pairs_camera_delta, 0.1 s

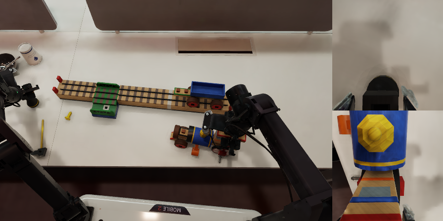R 206 88 777, -12 40 91, 23 -88 42, 45. L -586 -60 927, -18 -4 98, 93 -33 16, 48. Camera 878, 0 -44 -90

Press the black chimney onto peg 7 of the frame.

R: position x=+0 y=+0 z=+0 rotation rx=-0.1 ry=+0.0 rz=+0.0 grip=+1 | L: position x=+0 y=+0 z=+0 rotation rx=+0.5 ry=-0.2 rz=-0.5 grip=-43
